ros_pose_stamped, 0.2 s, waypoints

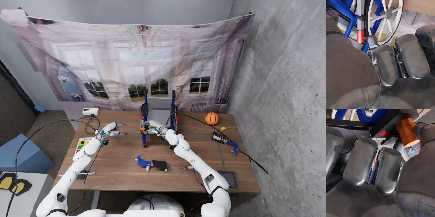R 617 96 256, 0 70 -71, -100 -1 0, 19, tips -52 -143 232, -50 -171 233, -25 -138 135, -4 -141 131, 14 -147 123. L 624 228 240, 17 -75 -64, 97 23 0, 57, tips -67 130 222, -67 200 223, -30 148 123, -9 149 120, 11 155 112. Camera -74 -9 1244, 67 -3 -74, -1 -100 3
right_pose: {position: {x: 0.6173, y: 0.0961, z: 0.2558}, orientation: {x: -0.656, y: 0.652, z: 0.269, w: 0.270}}
right_gripper: {position: 0.0190}
right_thumb: {thumb_x: -0.0517, thumb_y: -0.1426, thumb_z: 0.2323}
right_index: {index_x: -0.0499, index_y: -0.1708, index_z: 0.2331}
right_middle: {middle_x: -0.0251, middle_y: -0.1384, middle_z: 0.1350}
right_ring: {ring_x: -0.0045, ring_y: -0.1407, ring_z: 0.1311}
right_little: {little_x: 0.0145, little_y: -0.1473, little_z: 0.1229}
left_pose: {position: {x: 0.6237, y: 0.2276, z: 0.2402}, orientation: {x: 0.563, y: 0.710, z: -0.263, w: 0.330}}
left_gripper: {position: 0.0575}
left_thumb: {thumb_x: -0.0669, thumb_y: 0.1296, thumb_z: 0.2217}
left_index: {index_x: -0.0671, index_y: 0.1996, index_z: 0.2229}
left_middle: {middle_x: -0.0301, middle_y: 0.1477, middle_z: 0.1235}
left_ring: {ring_x: -0.0090, ring_y: 0.1489, ring_z: 0.1201}
left_little: {little_x: 0.0105, little_y: 0.1548, little_z: 0.1124}

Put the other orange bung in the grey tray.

right_pose: {position: {x: 0.6174, y: 0.0961, z: 0.2628}, orientation: {x: -0.656, y: 0.652, z: 0.269, w: 0.270}}
right_gripper: {position: 0.0000}
right_thumb: {thumb_x: -0.0518, thumb_y: -0.1426, thumb_z: 0.2323}
left_pose: {position: {x: 0.6236, y: 0.2275, z: 0.2403}, orientation: {x: 0.564, y: 0.710, z: -0.263, w: 0.330}}
left_gripper: {position: 0.0600}
left_index: {index_x: -0.0670, index_y: 0.1994, index_z: 0.2229}
